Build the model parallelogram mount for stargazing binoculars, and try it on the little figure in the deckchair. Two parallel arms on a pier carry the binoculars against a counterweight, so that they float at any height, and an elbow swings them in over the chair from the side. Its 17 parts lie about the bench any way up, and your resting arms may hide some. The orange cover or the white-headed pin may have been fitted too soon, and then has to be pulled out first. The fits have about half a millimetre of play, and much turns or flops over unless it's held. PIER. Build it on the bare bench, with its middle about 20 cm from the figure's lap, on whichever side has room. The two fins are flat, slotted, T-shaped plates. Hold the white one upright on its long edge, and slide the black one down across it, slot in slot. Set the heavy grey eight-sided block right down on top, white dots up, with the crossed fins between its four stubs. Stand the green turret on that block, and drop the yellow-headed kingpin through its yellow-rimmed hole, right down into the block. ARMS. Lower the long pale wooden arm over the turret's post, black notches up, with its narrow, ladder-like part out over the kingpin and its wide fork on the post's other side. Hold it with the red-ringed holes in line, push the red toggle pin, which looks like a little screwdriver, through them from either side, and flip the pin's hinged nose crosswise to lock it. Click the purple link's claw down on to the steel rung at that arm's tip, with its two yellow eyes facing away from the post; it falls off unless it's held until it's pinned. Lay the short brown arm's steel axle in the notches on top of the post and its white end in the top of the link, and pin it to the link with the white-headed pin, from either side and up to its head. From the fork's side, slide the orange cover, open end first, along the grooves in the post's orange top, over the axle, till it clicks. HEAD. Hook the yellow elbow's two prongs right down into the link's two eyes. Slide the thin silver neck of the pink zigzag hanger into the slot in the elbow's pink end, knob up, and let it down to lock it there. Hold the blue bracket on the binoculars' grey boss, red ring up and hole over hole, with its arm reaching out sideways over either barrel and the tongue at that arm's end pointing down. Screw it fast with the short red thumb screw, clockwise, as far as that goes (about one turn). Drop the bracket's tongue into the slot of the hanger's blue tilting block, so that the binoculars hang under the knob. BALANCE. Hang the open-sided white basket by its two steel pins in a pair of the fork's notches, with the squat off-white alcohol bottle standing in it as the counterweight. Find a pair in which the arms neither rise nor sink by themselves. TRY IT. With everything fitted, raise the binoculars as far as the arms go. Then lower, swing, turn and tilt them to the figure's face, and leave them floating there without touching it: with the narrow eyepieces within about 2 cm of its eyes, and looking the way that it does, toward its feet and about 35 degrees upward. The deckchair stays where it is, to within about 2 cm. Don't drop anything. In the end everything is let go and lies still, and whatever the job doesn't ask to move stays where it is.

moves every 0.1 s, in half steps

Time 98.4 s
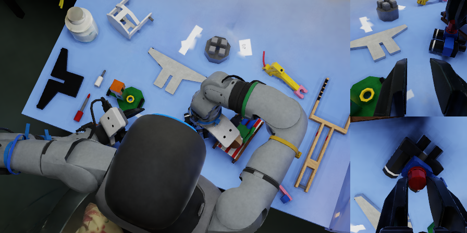C577 R515741302500600500432500426018e548674290 L483734306583529548551499414024e416688278

R500500500500500500482
R500500500500500500482
R500500500500500500482
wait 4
R500500500500546500490
R500504500500590500490
R498508494497624503490
